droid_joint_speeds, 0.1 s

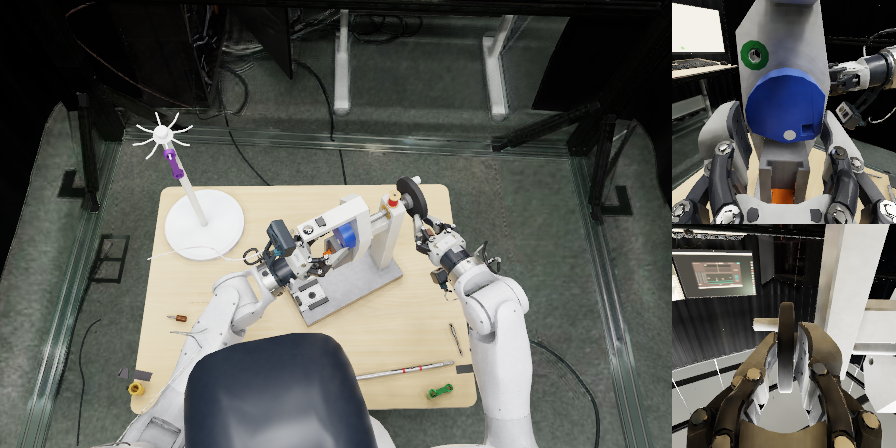R joints -90 -55 99 -117 134 16 -43, 514 -251 278, 86 45 -25, -47 88 -1, 15. L joints 80 -87 -64 -92 70 -34 3, 464 -75 300, 47 -84 27, -88 -47 7, 66. Camera 17 -44 1255, 44 -3 -90, -1 -100 2

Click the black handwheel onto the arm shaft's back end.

[-0.03, 0.00, -0.02, -0.03, 0.01, 0.04, 0.04, 1.00, 0.00, 0.00, 0.00, 0.00, 0.00, 0.00, 0.00, 0.81]
